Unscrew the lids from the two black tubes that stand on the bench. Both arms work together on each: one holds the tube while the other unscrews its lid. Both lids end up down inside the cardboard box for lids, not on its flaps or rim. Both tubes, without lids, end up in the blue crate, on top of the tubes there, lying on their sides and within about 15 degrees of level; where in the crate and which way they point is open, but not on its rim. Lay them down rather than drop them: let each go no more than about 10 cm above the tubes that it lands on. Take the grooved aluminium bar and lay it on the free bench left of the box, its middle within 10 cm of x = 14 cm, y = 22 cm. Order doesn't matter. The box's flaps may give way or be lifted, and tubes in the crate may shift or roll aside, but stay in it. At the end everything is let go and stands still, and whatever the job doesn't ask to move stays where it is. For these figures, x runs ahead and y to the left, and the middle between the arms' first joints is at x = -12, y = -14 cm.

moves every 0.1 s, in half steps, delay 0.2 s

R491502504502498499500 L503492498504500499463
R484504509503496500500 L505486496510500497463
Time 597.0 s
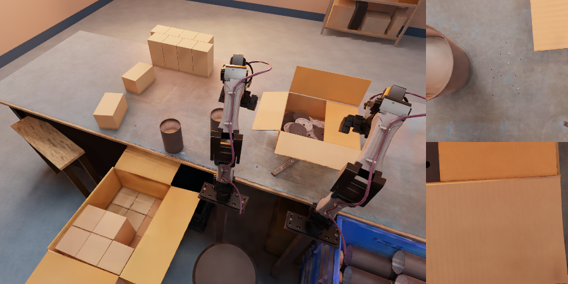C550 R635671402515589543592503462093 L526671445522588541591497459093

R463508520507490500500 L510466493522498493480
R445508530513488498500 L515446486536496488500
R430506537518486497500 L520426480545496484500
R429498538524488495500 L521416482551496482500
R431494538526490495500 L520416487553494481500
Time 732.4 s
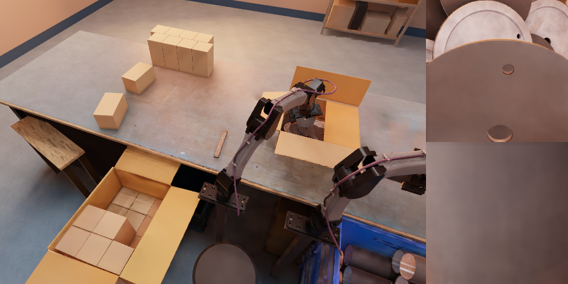C550 R673683365527582551466558426092 L612712464538588529592462496089

R489532408471502511490 L490542493492502513514
R487534408472502513490 L490542493494500512505
R486536411473500517490 L490540493494500512500
R483542410474500519490 L493524490498502511500
R481546410475498523490 L492508489502504513500
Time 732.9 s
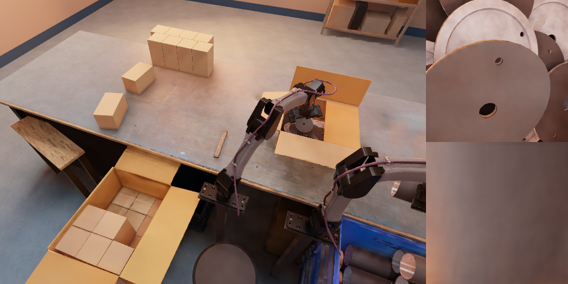C550 R674686348533587537460548422092 L612712464537588529593463494092

R481550410476498525490 L490494490507506512500
R478554409476498528490 L482468483512510513500
R475554409477496529490 L477444475518516514500
R472554411479496528490 L470422470522518513500
R467556412481494531490 L453408467523520511500
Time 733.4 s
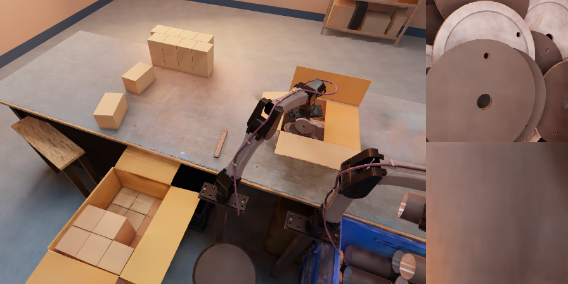C550 R673690331532592524455537418092 L612711464536588530593466488092

R466558413481494531490 L436410468523522511500
R464560415482492533490 L421430467518520514500
R464562415483492535490 L411454467514520519500
R464564415485490534490 L407468469513520520500
R467566415485490534490 L404474474511518522500
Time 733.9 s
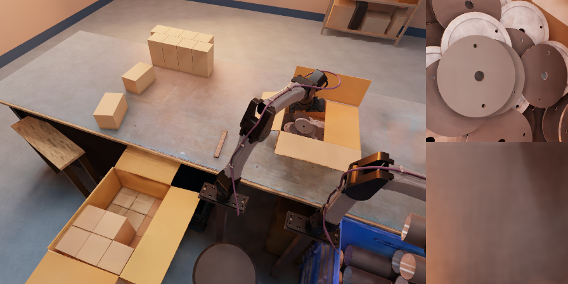C550 R670695316528595514452526416092 L606692459542583536590467470092

R470568415487488532490 L401472474511518519500
R472572416487488532490 L404468471512520516500
R472574416488486531490 L405472469512520516500
R478580419489486533490 L419480471510518513500
R482586421491484532490 L433490470507516512500
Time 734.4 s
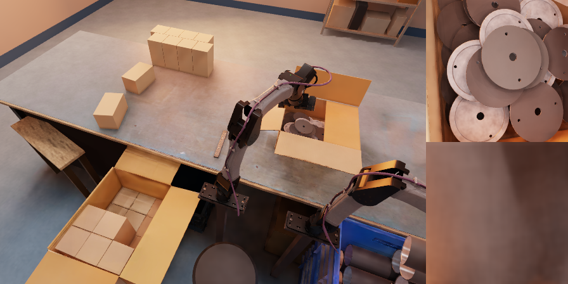C550 R667703300520598506451515414092 L591682455542581540587476457092

R485588429494484532490 L444500472501514512500
R494592438494484529490 L462514476498510511500
R502594446494484529490 L474520482494506509500
R507594452496484528490 L484526485493504508500
R511592464497486527490 L485524486493502508500
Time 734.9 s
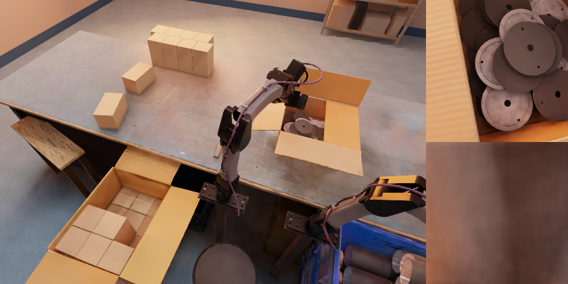C550 R669716286512599501455507411092 L581675452543579543584483448092

R513584473498486524490 L486524488492500506500
R511572482497488522490 L486524488492500506500
R506564485498490521490 L486524488492498506500
R500552493499490523490 L484524489492498506500
R496548495499490523490 L484524489492498506500
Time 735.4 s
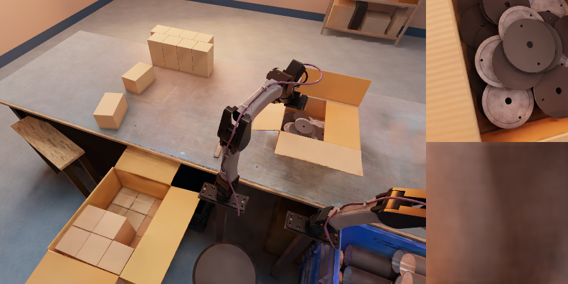C550 R674728281509600500458504409092 L581675452544579543583483446092

R493546498501492524490 L484524489492498506500
R492546499501492524490 L484524489492498506500
R490548500502494523490 L484524489492498506500
R486546501502494523490 L487520490494498505500
R486546501503494525490 L491510492
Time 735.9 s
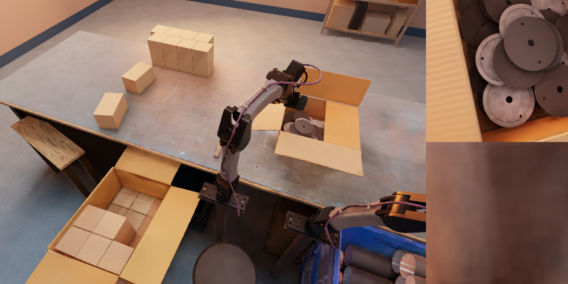C550 R677731280510599500460504408092 L581676452543580542583483447092

R487546500503494525490 L495500494
R486544501502494523490 L498496497
R481540504502494523490 L498496497
R478536507502494526490
R476536508502494526490
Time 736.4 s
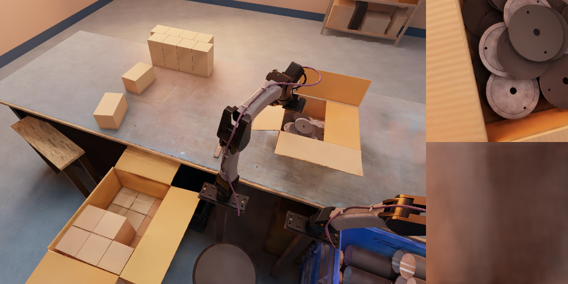C550 R679733278510599500460504408092 L580678451541582540583484447092

R473536507502496526490
R473534507503496525490
R472536506503496525490
R473536507503496525490
R472536506503496525490
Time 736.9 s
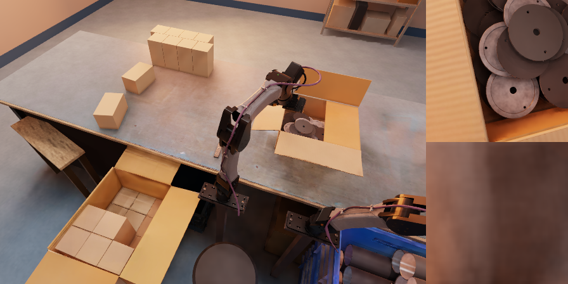C550 R680733279510599500461504408092 L579678451541582540583484447092

R472536506503496525490
R472534506503496525490
R472534506502496526490
R472534506502496526490
R472536506503496525490
R472534506503496525490
R472534506503496525490
R472536506503496525490
R472536506503496525490
R472534506503496525490
R472536506502496526490
R472534506502496526490
R472534506502496526490
R472536506503496525490
R472534506503496525490
R472534506503496525490
R472534506503496525490
R472536506503496525514
R472534506503496525500
R473532507503496525500
R473530510505496524500
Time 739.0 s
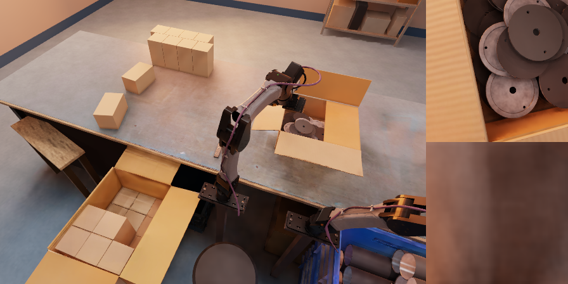C550 R680734278510599499461503408092 L579678451541582541584484448092

R466538515506496525500
R465542516506496525500
R460514520507496527500
R453486525507496527500
R447446529507496527500
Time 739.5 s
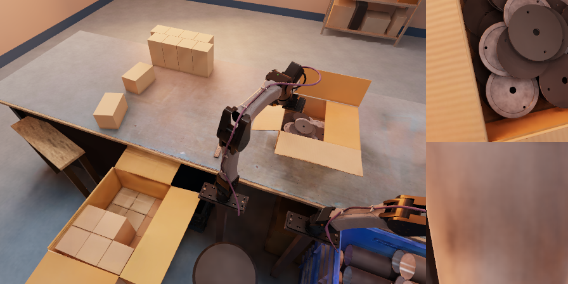C550 R681732277512599498461502408092 L579678451541582541584484448092

R437416536507496527500
R433408540507496527500
R433412540507496527500
R436454538510496530500
R437494536512496533500
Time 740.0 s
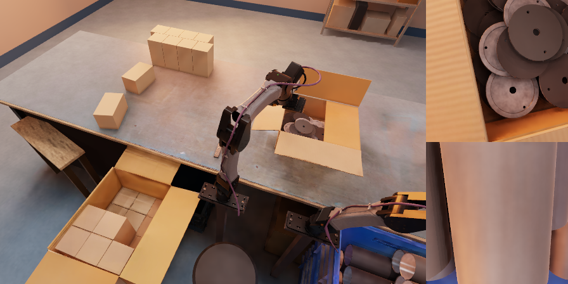C550 R681715277514599495461501408092 L579678451541582541584484448092

R441520534512496533500
R447522529511496532500
R452522526509496528500
R453522525509496528500
R453522525509496528500
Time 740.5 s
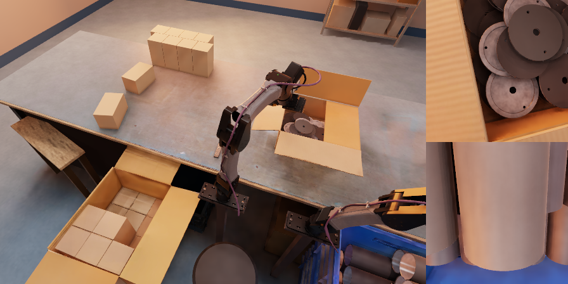C550 R679712279512599497461502408092 L579678451541582541584484448092

R453522525509496528500
R453522525509496528500
R453522525509496528500
R453522525509496528500
R457520522509496526500
R464520519510498520500
R472518516509498516500
R478518514508500514500
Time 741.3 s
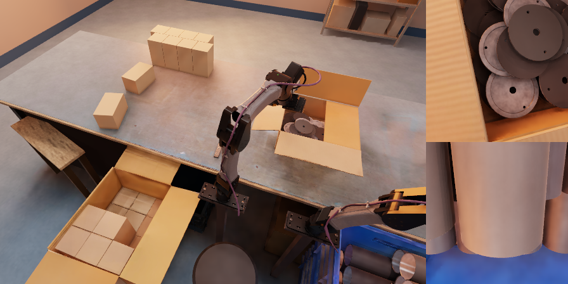C550 R676712280506600497462500408092 L579678451541582541584484448092

R480518513507500512500
R480518513508500511500
R481518514508500511500
R482518513508500511500
R482518513508500511500
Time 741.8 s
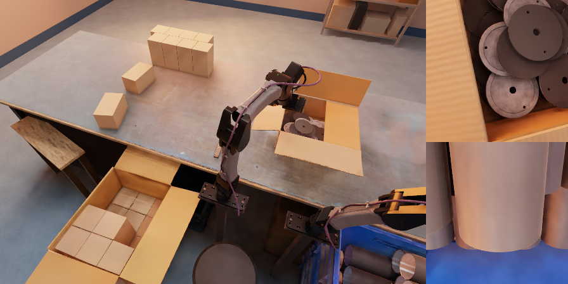C550 R676712280505600497462499407092 L579678451541582541584484448092

R482518513508500511500
R482518513508500511500
R482518513508500511500
R484518512508500511500
R487516510506500508500
R492514506505500506500
R495514504504500505500
R497510502
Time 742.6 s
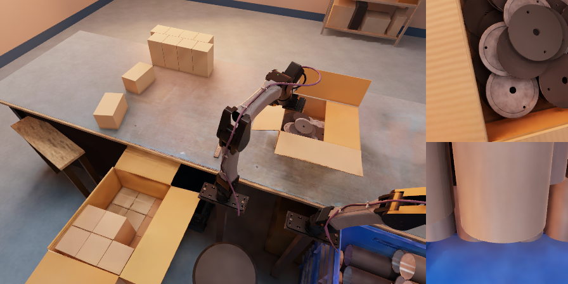C550 R674713282502600499462500407092 L579678451541582541584484448092

R498510501
R498510501
R498510501
R498510501
R498510501
R498510501
R498510501
R500508500
R500506500
R500506500
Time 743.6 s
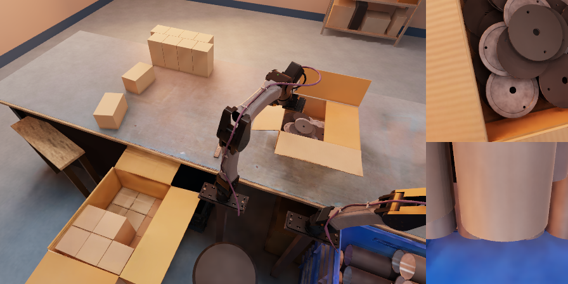C550 R673714282501600500462500407092 L579678451541582541584484448092

R500504500
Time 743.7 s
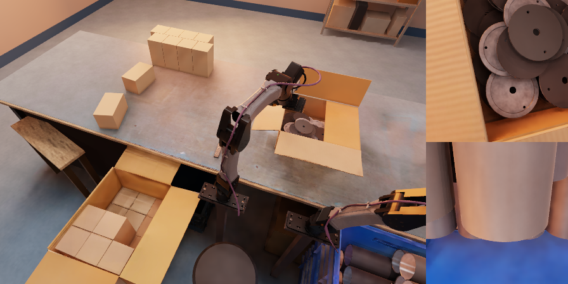C550 R673714282501600500462500407092 L579678451541582541584484448092

done
